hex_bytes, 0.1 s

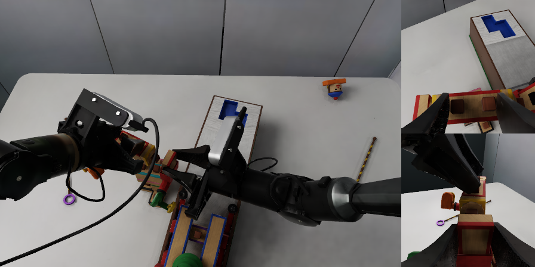R -47 466 268, -90 16 39, 40 -3 92, 30. L -135 438 302, 40 66 63, 86 -4 -50, 45. Camera 665, 0 81 58, 100 0 0

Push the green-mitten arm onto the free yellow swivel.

80D7F083B7F87FA75ECF9800800800800800800AD0
